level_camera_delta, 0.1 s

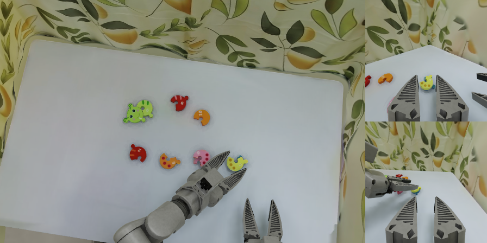R 211 1165 88, 5 49 87, 100 0 -6, 59. L 146 1186 207, 63 54 56, 67 0 -75, 59. Camera 1247, 0 96 27, 100 0 0

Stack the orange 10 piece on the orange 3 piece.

R500500500500500500501 L492499511500500500502
